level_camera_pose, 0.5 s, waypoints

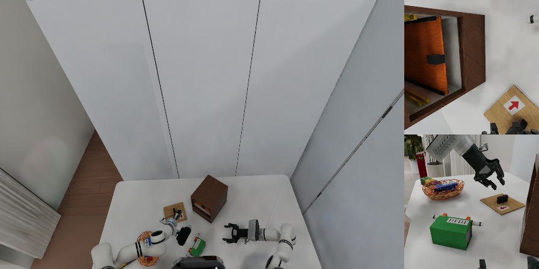R 96 1191 385, -86 48 20, 21 -3 98, 60. L -170 1171 482, 13 74 66, -46 63 -62, 24. Camera 1271, -2 72 69, 100 3 0
R524798346414548520521497598060 L458793371513574566454563438024

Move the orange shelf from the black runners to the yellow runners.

L463790367527563573499576435024
